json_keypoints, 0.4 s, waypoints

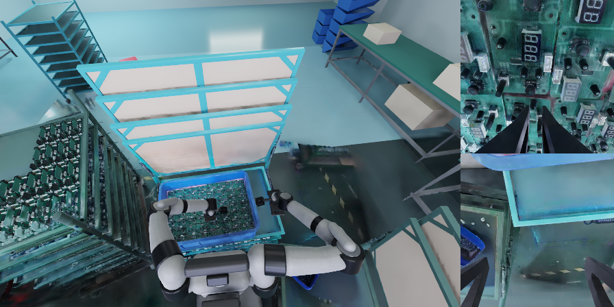R 314 -298 212, 3 -2 -100, 100 0 3, 89. L 345 83 33, 0 13 -99, -99 -10 -1, 11. Camera -76 -41 1218, 61 -3 -79, -8 -100 -2
{"right": {"points": [310.4, -295.5, 332.1, 259.4, -297.6, 210.4, 368.8, -298.1, 213.8]}, "left": {"points": [345.2, 66.5, 151.9, 329.6, 81.1, 32.7, 360.8, 84.2, 33.2]}}

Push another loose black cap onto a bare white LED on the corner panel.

{"right": {"points": [310.4, -295.4, 332.0, 259.5, -297.6, 210.4, 368.7, -298.1, 213.8]}, "left": {"points": [345.0, 88.2, 157.2, 332.2, 91.7, 37.0, 362.1, 84.5, 37.5]}}
